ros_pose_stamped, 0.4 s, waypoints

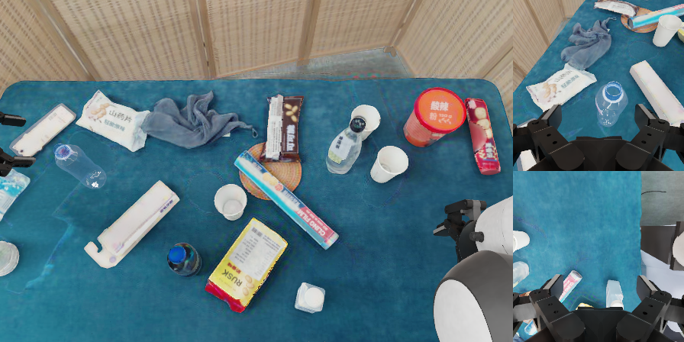R 329 -257 316, -2 0 -100, -100 0 2, 85. L 512 487 217, 32 -56 -76, -88 -48 -2, 85. Camera 242 12 856, 36 3 -93, 9 -100 0
right_pose: {position: {x: 0.3293, y: -0.2569, z: 0.3160}, orientation: {x: 0.706, y: -0.709, z: -0.008, w: 0.007}}
right_gripper: {position: 0.0849}
left_pose: {position: {x: 0.5121, y: 0.4870, z: 0.2174}, orientation: {x: 0.806, y: -0.480, z: 0.301, w: 0.169}}
left_gripper: {position: 0.0849}

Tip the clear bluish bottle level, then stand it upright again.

left_pose: {position: {x: 0.5053, y: 0.4811, z: 0.2192}, orientation: {x: 0.809, y: -0.476, z: 0.295, w: 0.176}}
left_gripper: {position: 0.0850}
